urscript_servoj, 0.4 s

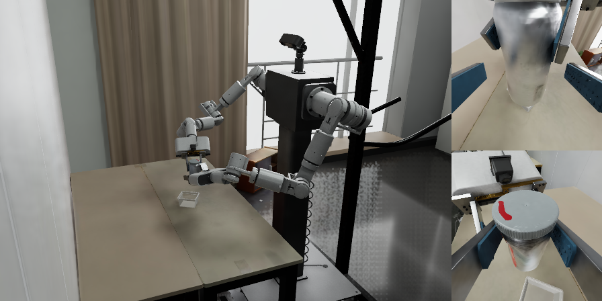R joints -47 76 46 -70 91 53 -61, 506 6 218, 19 89 -41, 98 -21 -1, 52. L joints -112 -94 117 -84 -64 59 59, 504 17 184, 19 -93 -31, -98 -20 0, 94. Camera 946 1615 908, -32 -88 -34, -94 34 0
servoj([-0.8169, 1.3179, 0.8103, -1.2237, 1.5814, 0.9323, -1.0584]) # right
rq_move(115) # right
servoj([-1.9552, -1.6385, 2.0416, -1.4624, -1.1245, 1.0366, 1.0297]) # left
rq_move(0) # left

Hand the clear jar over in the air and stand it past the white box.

rq_move(225) # right
servoj([-1.9508, -1.5885, 2.0337, -1.5369, -1.1427, 1.0657, 0.9832]) # left
